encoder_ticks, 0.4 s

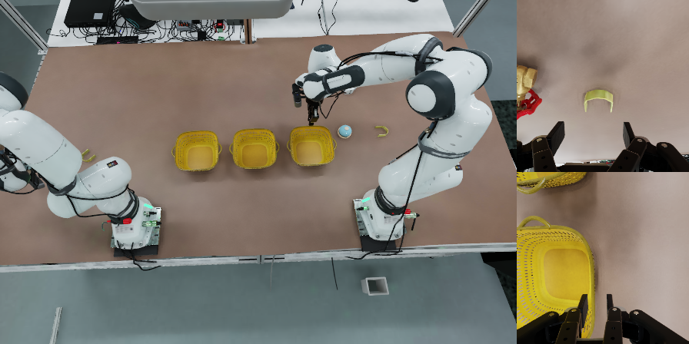R joints 5 12 27 -132 2 130 -60, 380 -259 108, -25 -1 -97, 97 2 -25, 26. L joints 33 16 36 -142 -58 116 -23, 249 828 72, 52 -46 -72, 65 76 -1, 75. Camera -303 -4 1197, 37 -1 -93, -3 -100 -1
2101,2185,2354,551,2074,3529,1360,26,2429,2235,2453,432,1385,3371,1787,75

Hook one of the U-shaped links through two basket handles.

2016,2058,2312,514,2142,3476,1188,40,2436,2243,2453,439,1380,3356,1807,75
